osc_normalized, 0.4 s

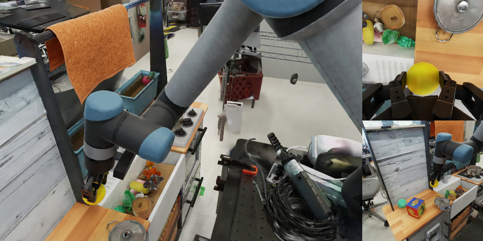R 663 141 116, 25 1 -97, -15 99 -3, 53. Camera 276 515 664, 30 -78 -56, -93 -36 0

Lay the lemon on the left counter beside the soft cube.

[-0.068, 0.229, -0.048, 0.033, -0.047, -0.131, 0.68]
